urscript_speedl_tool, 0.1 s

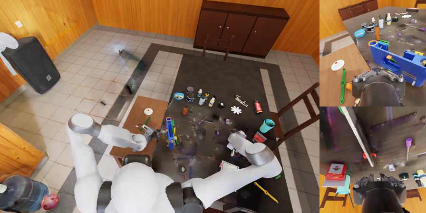R 640 1078 644, 43 63 64, -80 -5 59, 18. L 23 1067 632, 46 60 65, 73 16 -66, 0. Camera 1162, 2 77 63, 100 -2 0

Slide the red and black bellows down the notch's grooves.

speedl(in_tool([-0.069, -0.349, 0.066, 0.71, -0.26, 0.50]), a=5) # right
rq_move(206) # right
speedl(in_tool([0.000, 0.000, 0.000, 0.00, 0.00, 0.00]), a=5) # left
rq_move(255) # left
